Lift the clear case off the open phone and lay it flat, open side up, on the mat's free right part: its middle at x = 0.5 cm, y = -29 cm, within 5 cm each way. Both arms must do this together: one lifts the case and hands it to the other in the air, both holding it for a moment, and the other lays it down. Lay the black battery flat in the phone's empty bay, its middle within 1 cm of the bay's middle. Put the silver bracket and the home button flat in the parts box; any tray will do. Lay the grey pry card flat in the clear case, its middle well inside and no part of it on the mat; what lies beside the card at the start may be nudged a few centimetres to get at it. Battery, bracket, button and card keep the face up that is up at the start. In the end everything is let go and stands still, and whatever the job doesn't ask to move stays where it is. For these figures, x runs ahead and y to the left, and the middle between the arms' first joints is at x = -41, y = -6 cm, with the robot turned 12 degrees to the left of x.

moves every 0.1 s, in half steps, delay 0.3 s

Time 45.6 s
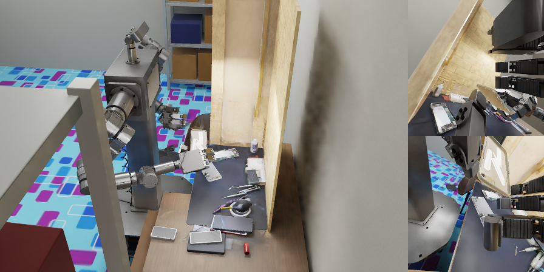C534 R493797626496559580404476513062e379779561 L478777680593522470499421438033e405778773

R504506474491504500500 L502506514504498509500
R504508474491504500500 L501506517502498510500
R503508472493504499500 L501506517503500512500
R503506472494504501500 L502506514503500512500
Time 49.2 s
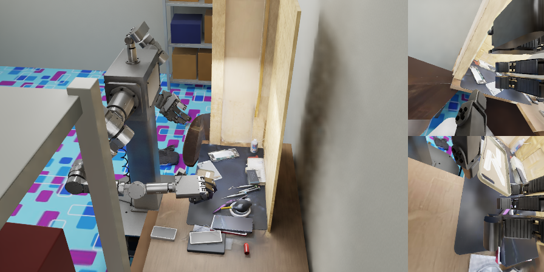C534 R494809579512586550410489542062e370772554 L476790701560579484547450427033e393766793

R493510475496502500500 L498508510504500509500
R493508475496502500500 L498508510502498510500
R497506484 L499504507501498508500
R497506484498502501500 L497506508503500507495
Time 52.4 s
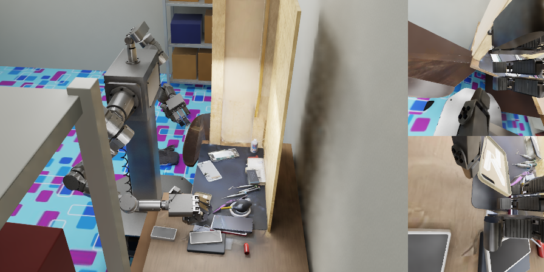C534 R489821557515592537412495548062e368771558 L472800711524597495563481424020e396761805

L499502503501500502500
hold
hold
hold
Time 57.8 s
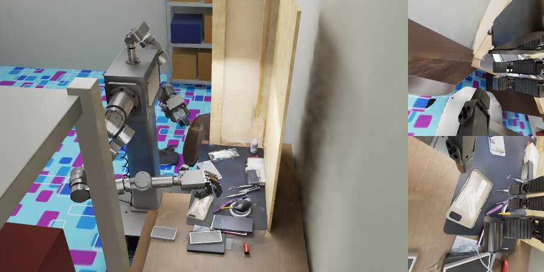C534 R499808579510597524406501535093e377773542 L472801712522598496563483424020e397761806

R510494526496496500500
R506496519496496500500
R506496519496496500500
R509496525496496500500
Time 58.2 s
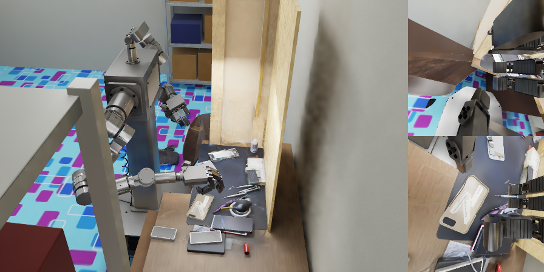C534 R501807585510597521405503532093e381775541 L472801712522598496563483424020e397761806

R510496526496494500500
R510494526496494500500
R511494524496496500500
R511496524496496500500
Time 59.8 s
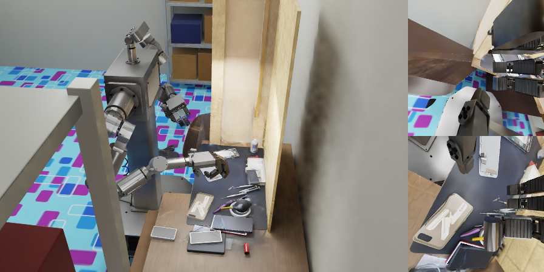C534 R508805606508599509402507519087e400782544 L472801712522598496563483424020e397761806

R508500527
R507500525497498499500
R507502525
R508502527498498501500
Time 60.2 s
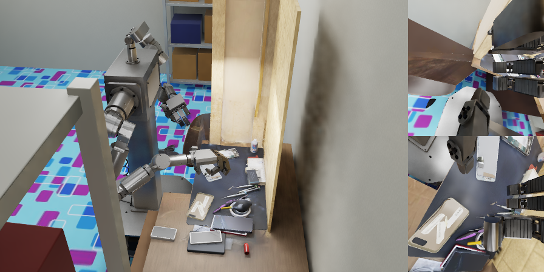C534 R510805610508599507402506518087e403783546 L472801712522598496563483424020e397761806

R508500527498496501500e523504512
R506498519
R506500519497498499500
R507502525
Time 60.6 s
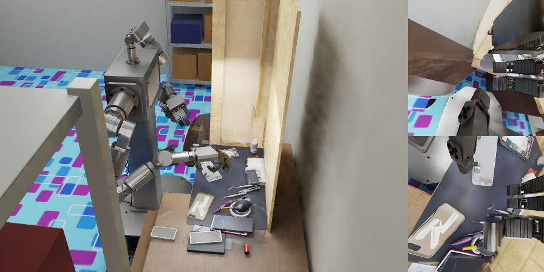C534 R511805616508600505401507516087e407785551 L472801712522598496563483424020e397761806

R508502527
R507500525498498501500
R507500525e521502513
R508500527497498499500
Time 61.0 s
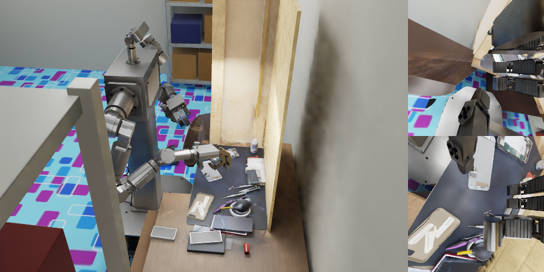C534 R513806622508600504401507514087e410785554 L472801712522598496563483424020e397761806

R508502527
R506500519498498501500
R506500519498498501496
R507500525497498499500
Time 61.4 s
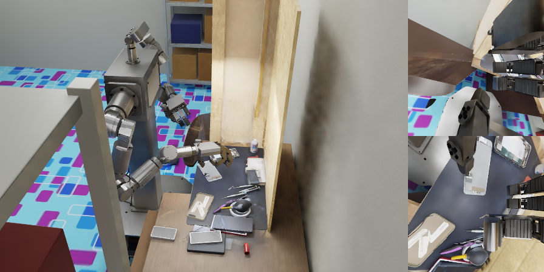C534 R514806627508600503401507512087e414786558 L472801712522598496563483424020e397761806

R506500528
R508500527500498500500
R508502527498496501500
R508500527
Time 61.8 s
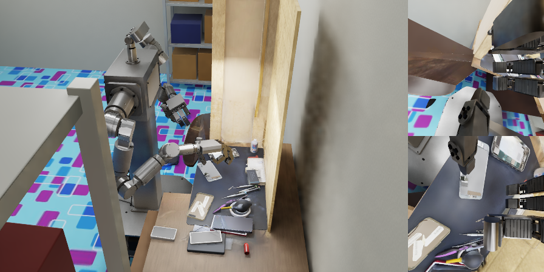C534 R516807632508600501401508511081e417786562 L472801712522598496563483424020e397761806

R507500525497498499500e501500532
R506500519e495500528
R505500522
R507502525498498501500
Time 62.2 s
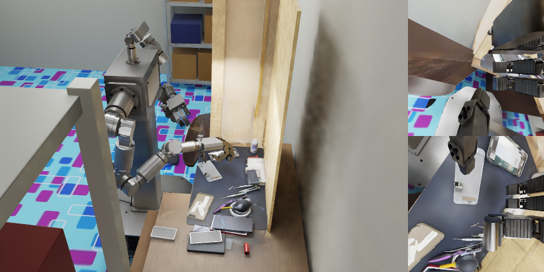C534 R518807638508600499401508508082e420786566 L472801712522598496563483424020e397761806

R508502527
R507500525498498501500
R507500525497496499500
R508500527e502496530
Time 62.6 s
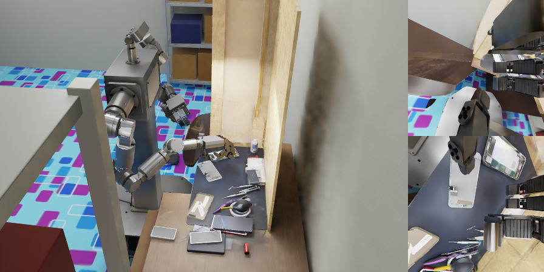C534 R519808643508600498401508507082e421786572 L472801712522598496563483424020e397761806

R508500527498498501500e500496535
R504498518
R503502516
R506502524497498499500
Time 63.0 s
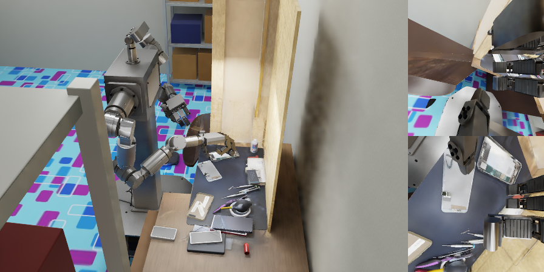C534 R520807648509600496401509505082e423785576 L472801712522598496563483424020e397761806

R508502527
R508500527498498501500
R507500525
R507502525497498499500
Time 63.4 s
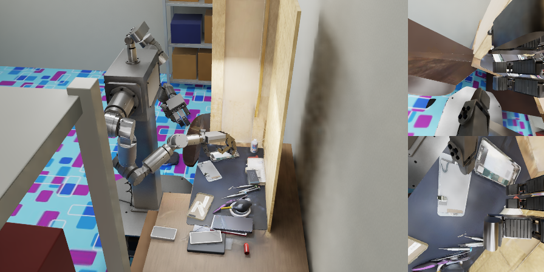C534 R521808652508600495400508504082e424784581 L472801712522598496563483424020e397761806

R508502527
R506500519
R506502517
R506506519500498500500
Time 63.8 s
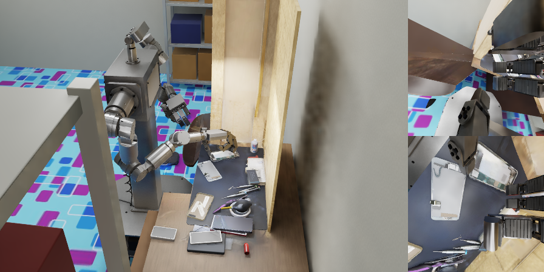C534 R523809659508599493400508502082e426782586 L472801712522598496563483424020e397761806

R506506519
R506504517e495492524
R505504515e497492523
R504504514
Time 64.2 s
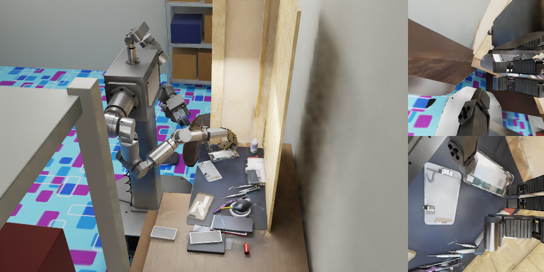C534 R524810663508599492400509501082e427781590 L472801712522598496563483424020e397761806

R505504511
R503504512498500501500
R503502512
R502502510
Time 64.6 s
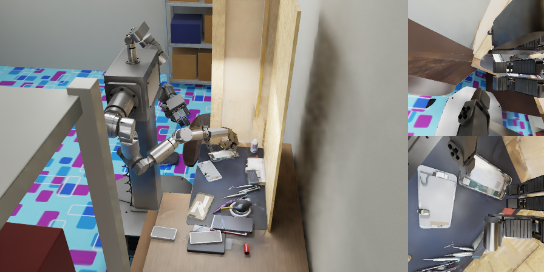C534 R526811666509599492400509501082e427780594 L472801712522598496563483424020e397761806

R502502505
R502504505
R503504507
R502502505e511500495
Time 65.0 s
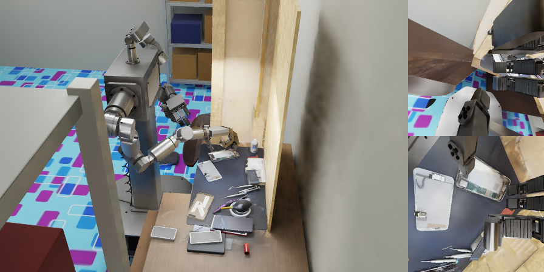C534 R526811668508599492400508501082e428778596 L472801712522598496563483424020e397761806

R501502506e512500492
R502502504
R502502504
R502500504
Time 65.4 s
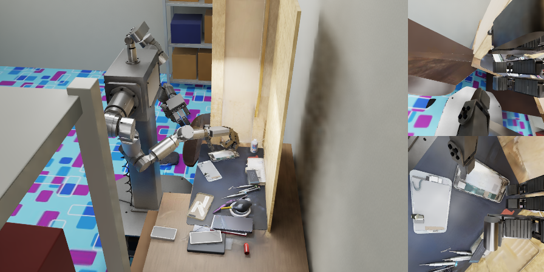C534 R527812670508599492400508501082e429778597 L472801712522598496563483424020e397761806

R502500504
R502502504
R502502504
R502500504
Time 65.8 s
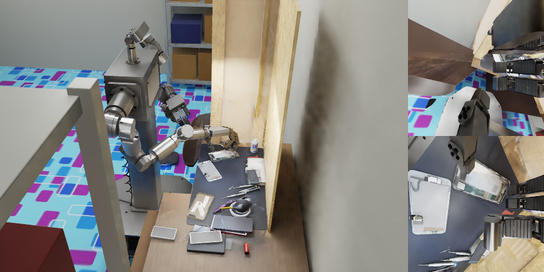C534 R527813671508599492400508501082e430778597 L472801712522598496563483424020e397761806

R502500504e510500493
R502502504e512500492
R502502504
R502502504
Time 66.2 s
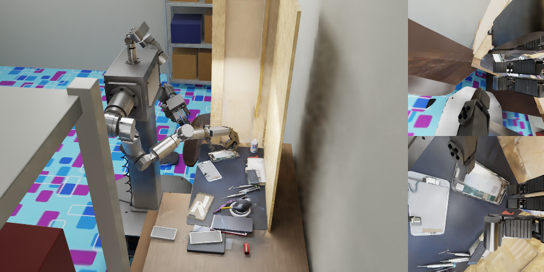C534 R527813672508599492400508501082e430777598 L472801712522598496563483424020e397761806

hold
hold
hold
hold
